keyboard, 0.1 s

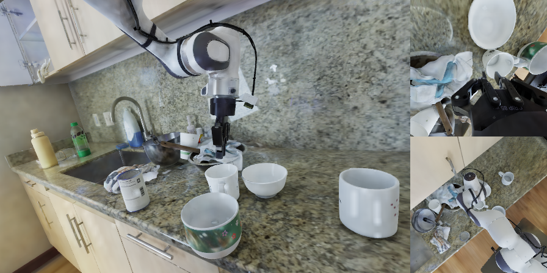R 9 206 566, -21 97 -10, -29 -16 -95, 30. Camera 499, -5 25 97, 98 18 0

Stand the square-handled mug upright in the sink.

-
